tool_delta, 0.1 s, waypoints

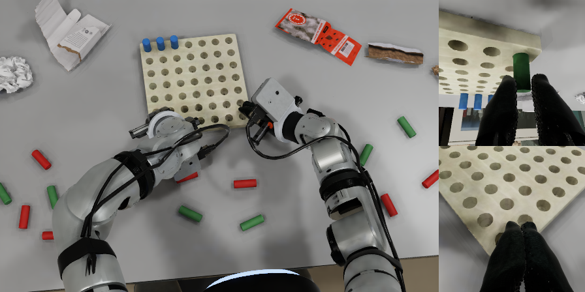R 48 940 408, -70 49 52, 58 -2 81, 0. L -108 922 377, -28 82 50, -88 -1 -47, 12. Camera 963, 0 94 34, 100 0 0

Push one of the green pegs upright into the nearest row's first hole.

R491498500501497501500 L504501502501492500488
